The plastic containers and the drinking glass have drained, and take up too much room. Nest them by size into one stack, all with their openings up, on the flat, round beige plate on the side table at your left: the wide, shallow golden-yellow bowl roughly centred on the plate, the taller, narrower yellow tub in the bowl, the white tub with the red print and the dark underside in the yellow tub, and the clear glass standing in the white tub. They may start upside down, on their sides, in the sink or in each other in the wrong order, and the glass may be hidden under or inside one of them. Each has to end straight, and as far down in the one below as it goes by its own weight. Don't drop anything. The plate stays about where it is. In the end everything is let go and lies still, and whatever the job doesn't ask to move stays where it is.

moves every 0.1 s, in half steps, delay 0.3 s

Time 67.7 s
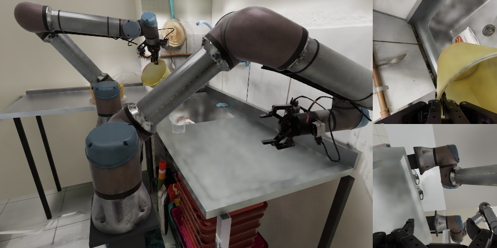C523 R559574416402518506483402514088 L444536591495575566488565425004

L472496502
L486498501
L494500501
L496500500
hold
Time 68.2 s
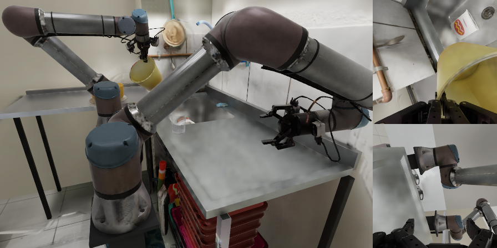C523 R559574416402518506483402514088 L433534592490575565487564424004

hold
L496500504498498504496
L487494515495498510496
L471484534490496519496
L451474556483494529496
L429470580475490538496
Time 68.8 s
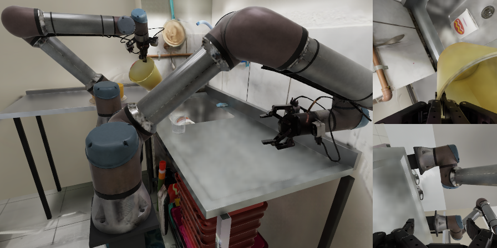C523 R559574416402518506483402514088 L432534592489576565486563424004

L403470604464488543496
L377476626454488546496
L347488643446488545496
L318506653438488541496
L289524656433488534496
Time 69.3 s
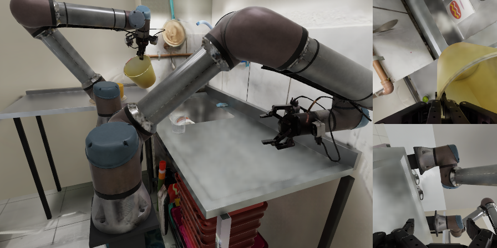C523 R559574416402518506483402514088 L422530603473579554480550416004

L329526619446490523496
L313540612446490515496
L300552601447490509496
L285564594445490505496
L282570579448490501496
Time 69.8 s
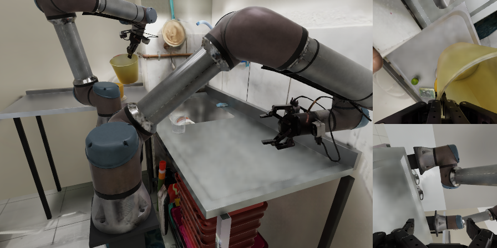C523 R559574416402518506483402514088 L395531624455585527478518404004

L302568561456492498496
L344556542466494497496
L395538525478496496496
L438524515488498497496
L469512507494500497496
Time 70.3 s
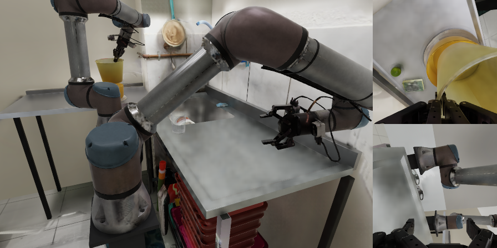C523 R559574416402518506483402514088 L365540636452588502483493402004

L486506505
L496502504
hold
hold
hold
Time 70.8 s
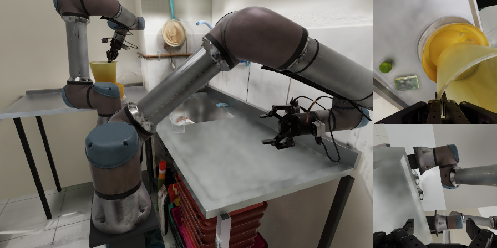C523 R559574416402518506483402514088 L357543637454588497483488402004

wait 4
L500512500
L502524498
L502536498
L500546498
L500550498
L500552498498500498496
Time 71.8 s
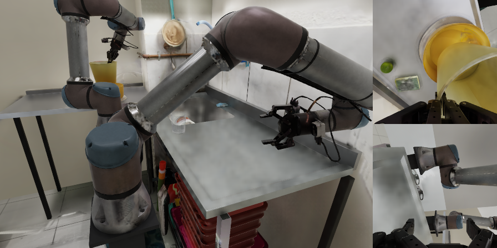C523 R559574416402518506483402514088 L358544638454589497483488402004

L500552498
L500552498
L498552496
L498548496
L498550496
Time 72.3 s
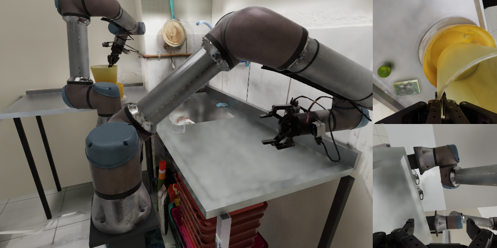C523 R559574416402518506483402514088 L358552638454589497483488402004

L498550498
L498552498
L498552498
L498552498
L498550496
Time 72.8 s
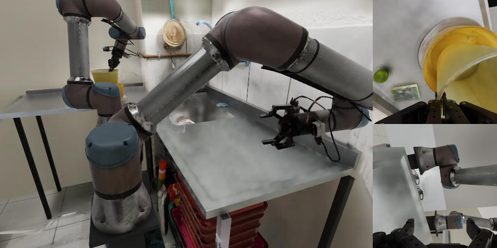C523 R559574416402518506483402514088 L358559638455589497483488402004

L498548496
L498548496
L498540496
L498532498
L498524498
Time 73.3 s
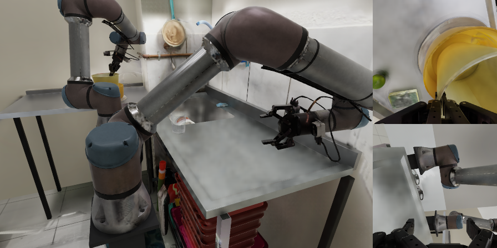C523 R559574416402518506483402514088 L358566638455589497483488402004

L498518498
L498512496
L498508496
L498506496500500500540
L498504496500500500540
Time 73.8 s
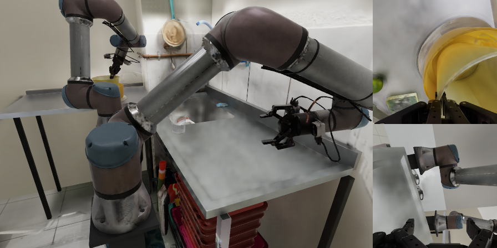C523 R559574416402518506483402514088 L358569638455589497483488402004

L498504498498500500540
L498502498498500500540
L498502498498500500529
L498502498500500500514
hold
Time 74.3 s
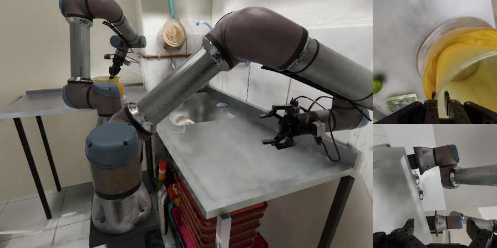C523 R559574416402518506483402514088 L358570638455589497483488402030

hold
hold
hold
hold
hold
hold
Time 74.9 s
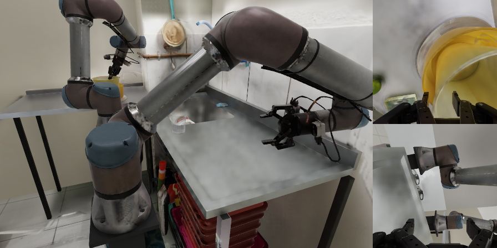C523 R559574416402518506483402514088 L358570638455589497483488402044

L506488501
L512478501
L512476501
L516468503
L518464504
L520460504
L522458504
L524458502
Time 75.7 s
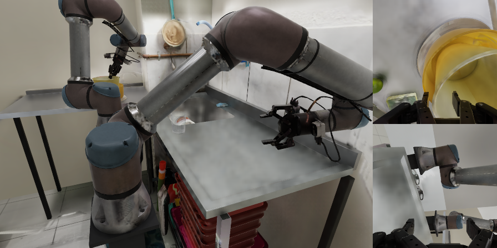C523 R559574416402518506483402514088 L359567638454589497483488402044

L524456502
L524456502
L520464502
L514474503
L510484503
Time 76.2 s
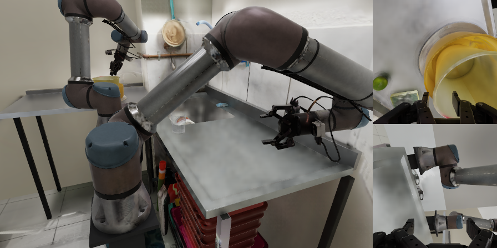C523 R559574416402518506483402514088 L362561638454589497483488402044

L506492503
L504496502
L502496500
L502498500
hold
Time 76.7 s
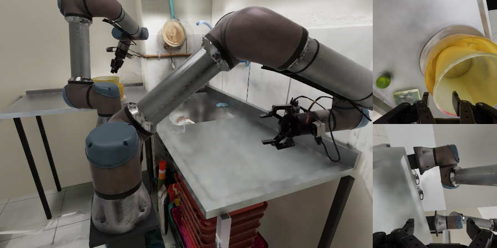C523 R559574416402518506483402514088 L364558638454589497483488402044

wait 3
L525488486
L585456447498502500500
L655416385496506500500
L705384315492510499500
L673402335494508499500
L664398298494510501500
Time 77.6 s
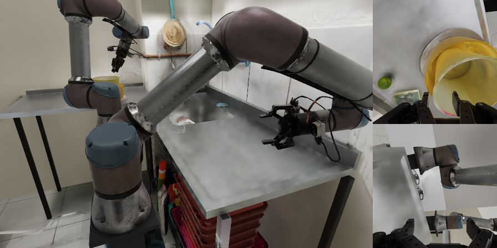C523 R559574416402518506483402514088 L370555635455589497483488402044

L610430347496506502500
L595434334496508504500
L569448357496506504500
L546464392496504504500
L526478430
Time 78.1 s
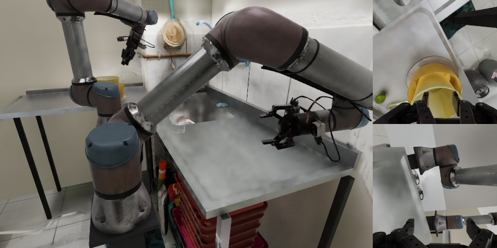C523 R559574416402518506483402514088 L395539609455589497478485404044

L513490461
L506496480
L503500490
L501502494
hold
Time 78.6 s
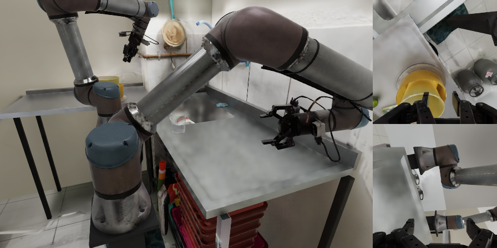C523 R559574416402518506483402514088 L401535596453588496477484404044

hold
hold
hold
hold
hold
